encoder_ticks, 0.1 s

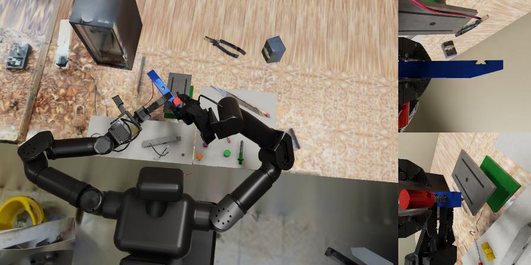R joints -90 -40 51 -113 37 -64 62, 438 7 268, 53 57 -63, -72 69 1, 39. L joints 88 107 71 -145 146 -33 -1, 474 46 220, 72 -70 -1, -21 -23 95, 26. Camera -20 -146 1445, 28 3 -96, 13 -99 0
1025,1592,2631,764,2466,1325,2757,39,3049,3271,2860,396,3713,1671,2037,26

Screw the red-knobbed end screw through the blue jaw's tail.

1025,1592,2631,764,2466,1325,2757,39,3050,3271,2858,397,3714,1669,2038,0
